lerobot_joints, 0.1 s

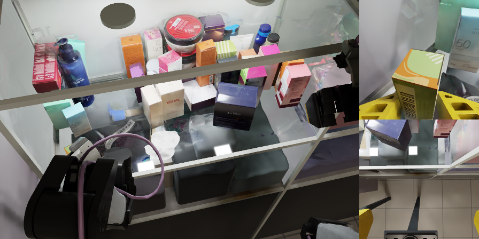R joints -21 63 91 -91 -10 -18, 194 -274 313, 48 -1 -88, -2 -100 0, 94. L joints -17 102 17 56 -52 -23, 337 261 55, 75 59 -30, 62 -79 0, 32. Camera -101 97 820, 55 -12 -83, -22 -98 0
{"right_j1.pos": -21.2, "right_j2.pos": 63.0, "right_j3.pos": 91.0, "right_j4.pos": -90.7, "right_j5.pos": -9.7, "right_j6.pos": -17.8, "right_grip.pos": 100, "left_j1.pos": -17.2, "left_j2.pos": 101.8, "left_j3.pos": 17.3, "left_j4.pos": 56.0, "left_j5.pos": -51.7, "left_j6.pos": -23.0, "left_grip.pos": 34}

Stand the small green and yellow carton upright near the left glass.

{"right_j1.pos": -21.2, "right_j2.pos": 63.0, "right_j3.pos": 91.0, "right_j4.pos": -90.7, "right_j5.pos": -9.7, "right_j6.pos": -17.8, "right_grip.pos": 100, "left_j1.pos": -16.8, "left_j2.pos": 102.7, "left_j3.pos": 17.2, "left_j4.pos": 59.5, "left_j5.pos": -51.0, "left_j6.pos": -22.5, "left_grip.pos": 23}
